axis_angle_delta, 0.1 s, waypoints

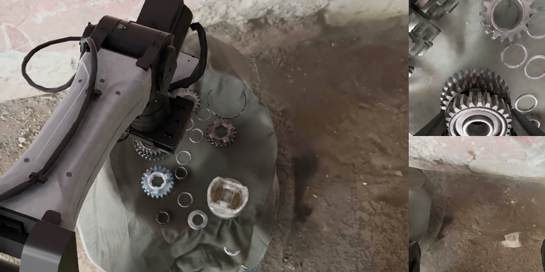R 280 -353 304, 49 0 -87, 1 -100 1, 98. L 337 49 37, -2 0 -100, -66 -75 1, 49. Camera 92 60 764, 29 -10 -95, -33 -95 0

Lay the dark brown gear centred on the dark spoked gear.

right position: 0.0 0.0 0.0; gripper: 9.8
left position: -0.3 0.3 -1.7; rotation: 0.70 0.71 0.00 2.4; gripper: 3.8
